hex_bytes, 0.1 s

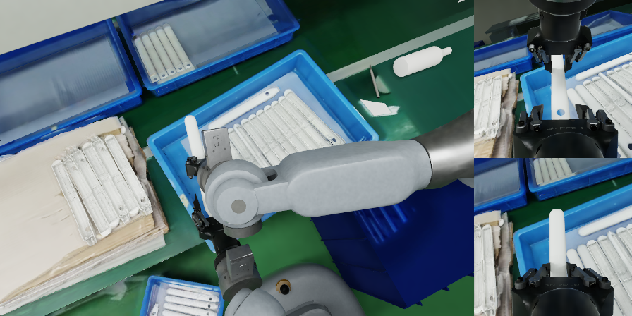R -101 606 205, -32 82 47, 94 21 27, 27. L -79 622 116, -34 49 80, 94 21 27, 56. Camera 760, -1 95 32, 100 1 0

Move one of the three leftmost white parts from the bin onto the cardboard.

7EE80180C800800800FFF80D7F781880B80880973D
